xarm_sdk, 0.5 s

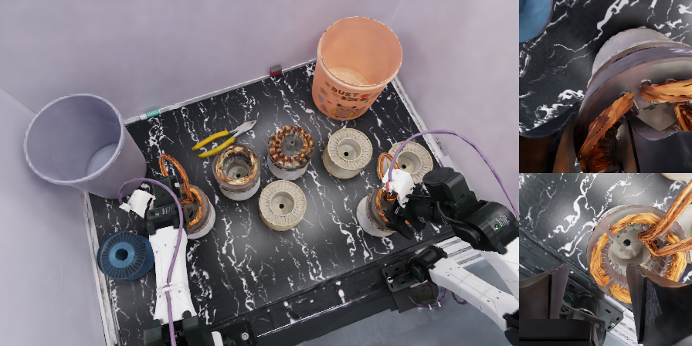R 164 -231 210, 42 35 -84, 63 -78 -1, 57. L 340 309 112, 26 31 -92, 75 -67 -2, 36. Camera 122 145 1045, 29 -11 -95, -33 -94 0
right.set_servo_cartesian([163.7, -231.5, 210.2, -179.3, -33.3, 38.5])
right.set_gripper_position(556)
left.set_servo_cartesian([339.6, 308.6, 111.7, -179.0, -23.6, 47.9])
left.set_gripper_position(345)

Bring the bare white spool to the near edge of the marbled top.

right.set_servo_cartesian([163.5, -231.5, 210.1, -179.3, -33.2, 38.5])
right.set_gripper_position(552)
left.set_servo_cartesian([339.6, 307.7, 138.4, -179.2, -23.1, 48.0])
left.set_gripper_position(0)
